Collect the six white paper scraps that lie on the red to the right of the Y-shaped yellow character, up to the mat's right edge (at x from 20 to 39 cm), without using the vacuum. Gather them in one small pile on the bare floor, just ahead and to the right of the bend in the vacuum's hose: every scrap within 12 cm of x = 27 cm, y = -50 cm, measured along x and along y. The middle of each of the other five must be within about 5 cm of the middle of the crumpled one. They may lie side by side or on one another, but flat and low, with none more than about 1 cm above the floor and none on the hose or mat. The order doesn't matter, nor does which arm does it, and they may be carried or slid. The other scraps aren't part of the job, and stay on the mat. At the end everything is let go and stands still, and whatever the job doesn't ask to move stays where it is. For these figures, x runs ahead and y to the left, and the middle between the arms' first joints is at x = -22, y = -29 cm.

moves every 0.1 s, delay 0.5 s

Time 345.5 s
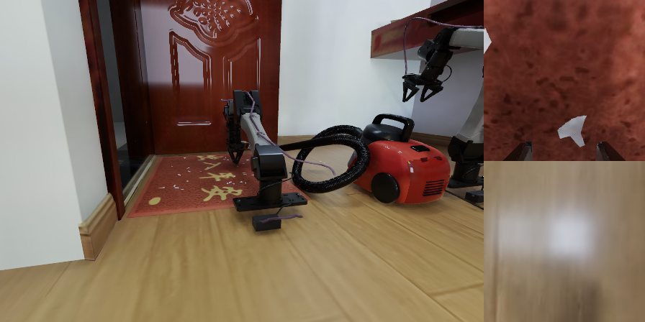C514 R684498508488588546597500524090 L492568522501600496528496404028

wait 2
L501504500
L501507500499500499500
L502509500
L501510500499501499500
L502512499
L502515498497500499500
L502517497497500499500
L502514498
L502509499
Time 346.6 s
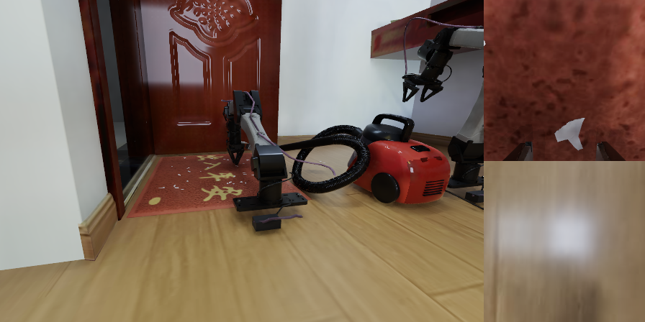C514 R684498508488588546597500524090 L492569522501600495528495404028

L502508499
L502508499
L501508499
L501508499
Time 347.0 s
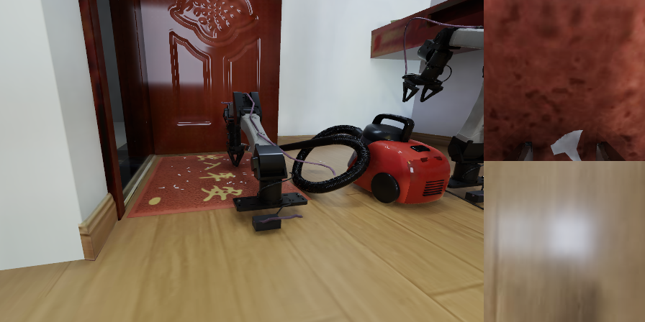C514 R684498508488588546597500524090 L492571522502600494527493404028

L501508499
L501508499
L501507499
L501507499
L501507499
L501507499499500499482
L501507499499500499482
L502506496497500499490
L503506492496500498500
L503506492496500498500
L503506492496500498500
L503498492496500498500
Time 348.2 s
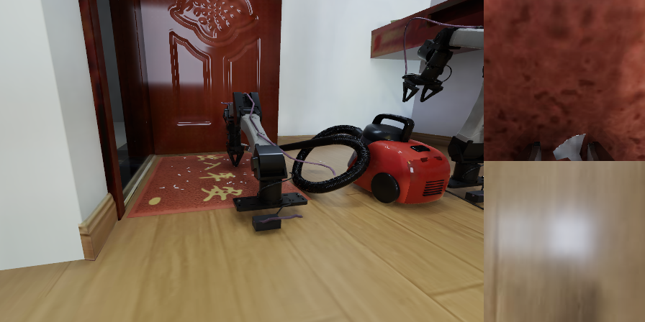C514 R684498508488588546597500524090 L491572524501600496527496404013

L503490492496500498500
L505475484496500498500
L507460477496500498500
L506461477497500499500
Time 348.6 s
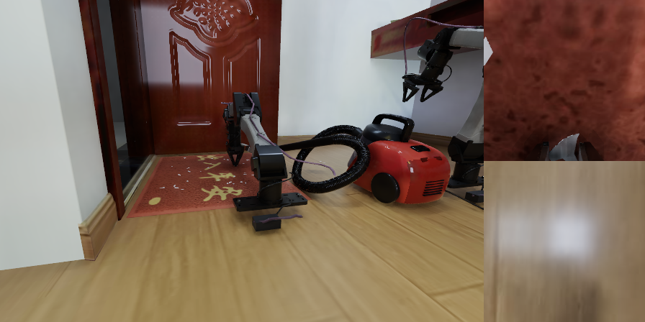C514 R684498508488588546597500524090 L491572524501600496527496404013

L505462482
L503463495
L501464500505500500500
L501465501505500500500
L501465501505500500500
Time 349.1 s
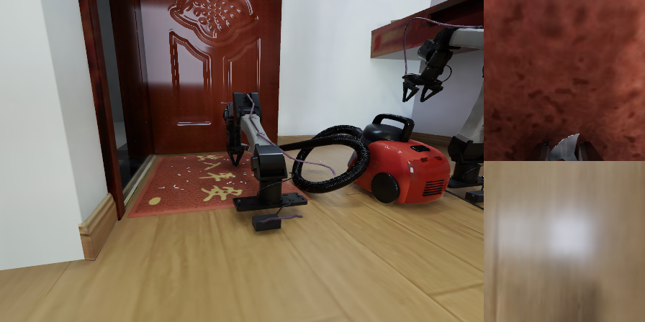C514 R684498508488588546597500524090 L492571519502599490527490404013

L501467502505500500500
L501474503504500500500
L500484503
L500495502
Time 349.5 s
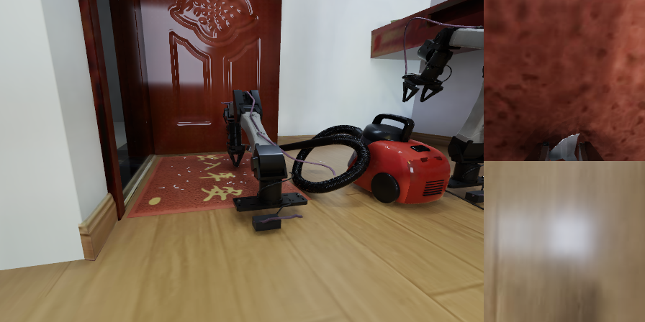C514 R684498508488588546597500524090 L493570517503599488527488405013

hold
L500502500
L500502500
L500502500
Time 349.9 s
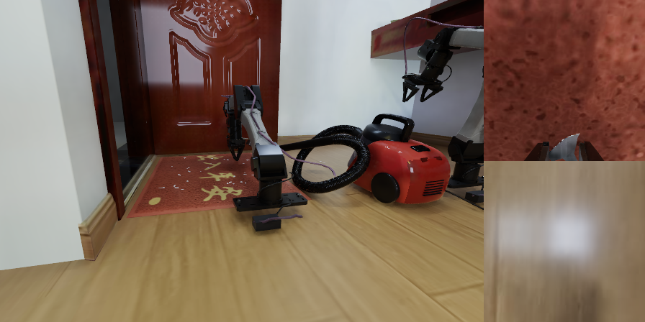C514 R684498508488588546597500524090 L493562517503600492527491404013

hold
hold
L500502500
hold
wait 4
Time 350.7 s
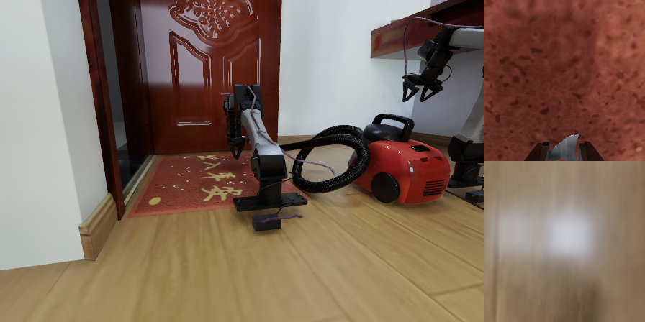C514 R684498508488588546597500524090 L493562518503600492527491404013

hold
hold
hold
hold
L505492498501498499500
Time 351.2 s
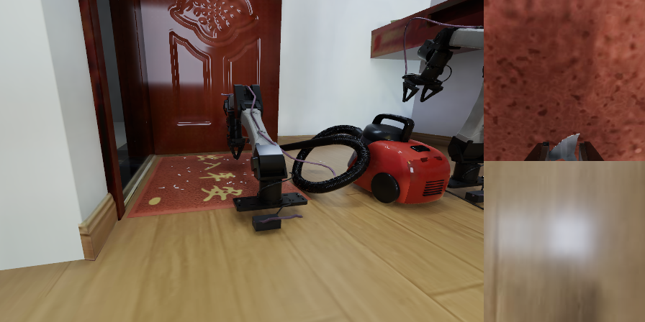C514 R684498508488588546597500524090 L493562517503600492527491404013

L510485496501497498500
L522471497503492496500
L532460499505488494500
L548457503506485490500
L560459507506483487500
L559469510506483486500
